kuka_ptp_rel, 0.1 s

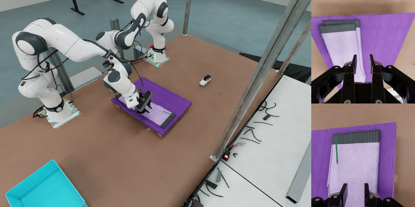R joints 31 13 5 -126 37 162 -4, 523 -131 176, 23 43 -87, 15 -90 -41, 29. L joints -45 30 -37 -91 33 102 85, 230 -65 217, 23 24 -94, -10 97 22, 30. Camera 1064 -630 1018, -47 49 -73, 72 69 0

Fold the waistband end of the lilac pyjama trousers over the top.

R: PTP_REL {A1 0.70, A2 -0.87, A3 -0.29, A4 -0.80, A5 -2.72, A6 -0.82, A7 0.30}
R: GRIP(29.8)
L: PTP_REL {A1 1.86, A2 -2.95, A3 -0.53, A4 -3.17, A5 -1.91, A6 1.52, A7 1.36}
L: GRIP(30.1)
